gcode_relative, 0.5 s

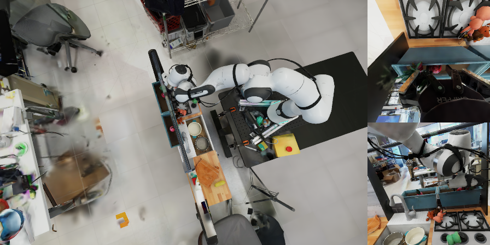R 761 -371 268, 42 2 -91, -4 100 1, 58. Camera 721 45 1360, -4 -15 -99, -96 27 0

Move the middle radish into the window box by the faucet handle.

G91 G1 X0.1 Y-0.3 Z-0.3 A0.0 B0.0 C0.0 S57.7
